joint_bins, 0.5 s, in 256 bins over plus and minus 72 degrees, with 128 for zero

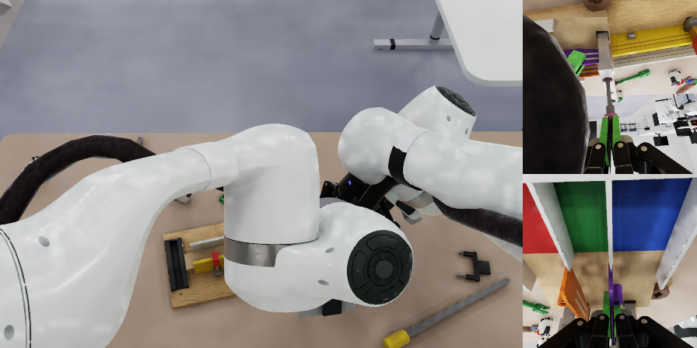R joints -91 -15 117 -125 57 127 70, 460 -60 55, -10 49 -86, -98 -21 0, 4. L joints -25 -1 -32 -123 53 126 83, 431 -16 172, 67 15 -73, -21 98 0, 6. Camera -13 47 836, 62 -1 -79, -2 -100 0

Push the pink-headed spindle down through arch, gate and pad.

128 128 128 128 128 128 128 1 128 129 128 127 130 129 126 0
